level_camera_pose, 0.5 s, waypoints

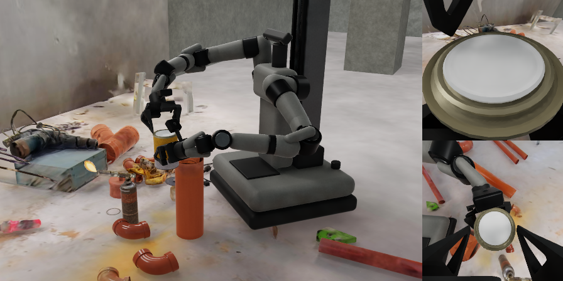R -159 510 1518, 27 69 -67, -91 -4 -41, 90. L -158 600 1508, -62 40 68, 74 0 67, 84. Camera 974, 0 34 94, 100 0 0
R460627629527569433409496459090 L460650627438540568574500567084

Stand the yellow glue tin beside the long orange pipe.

R455621639526570434408497461090 L460647627438540568575503567043
